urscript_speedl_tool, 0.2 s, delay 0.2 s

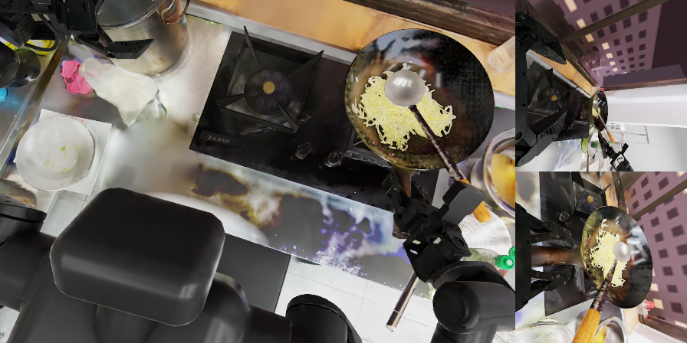R 342 807 127, 7 72 69, 93 21 -31, 39. L -201 627 430, 94 29 20, 17 12 -98, 94. Camera 1114, 0 98 18, 100 0 0

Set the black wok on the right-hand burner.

speedl(in_tool([-0.025, 0.003, 0.022, 0.03, -0.03, 0.03]), a=5) # right
rq_move(255) # right
speedl(in_tool([0.000, 0.000, 0.000, 0.00, 0.00, 0.00]), a=5) # left
rq_move(2) # left
